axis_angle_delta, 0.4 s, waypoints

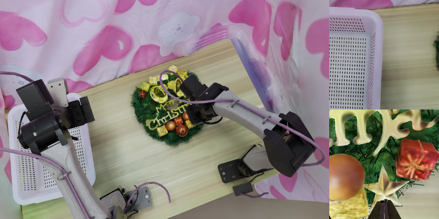R 217 -115 80, 5 4 -100, 7 -100 -4, 0. L 279 274 313, 45 -1 -89, 0 -100 1, 90. Camera -6 73 1054, 28 -7 -96, -28 -96 -1

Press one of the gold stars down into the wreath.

right position: 0.1 0.1 -1.3; rotation: -0.43 0.90 0.02 3.3
